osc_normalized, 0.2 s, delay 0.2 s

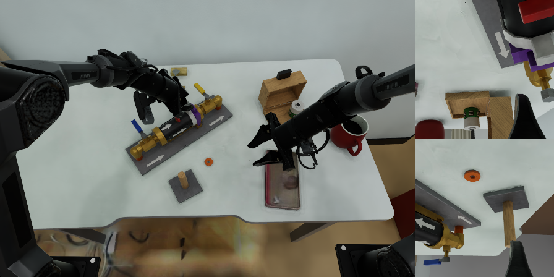R 260 -108 151, -10 66 -74, -99 -14 0, 45. L 434 69 148, 24 -48 -85, 94 32 9, 39. Camera -10 0 728, 48 2 -87, -3 -100 -3

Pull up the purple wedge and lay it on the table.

[0.000, 0.000, 0.000, 0.000, 0.000, 0.000, 0.09, 0.014, -0.001, -0.016, -0.011, -0.003, 0.042, 0.20]
